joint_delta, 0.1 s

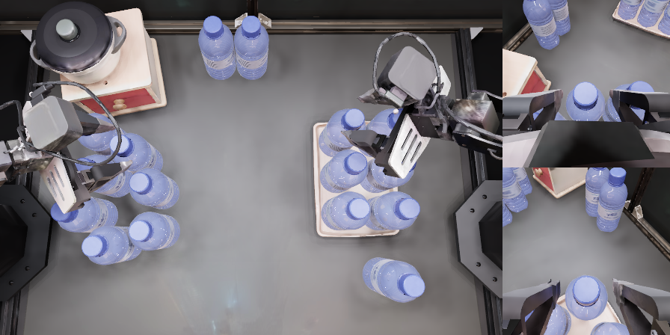R joints -27 -23 46 -3 21 3, 178 -158 165, 36 62 -70, 86 -50 0, 56. L joints 24 -36 56 11 24 -12, 138 201 158, 33 -63 -70, -88 -47 0, 56. Camera 6 -6 688, 18 1 -98, -1 -100 -1

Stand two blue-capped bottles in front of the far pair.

R496513510517478478500 L508514507483483523500
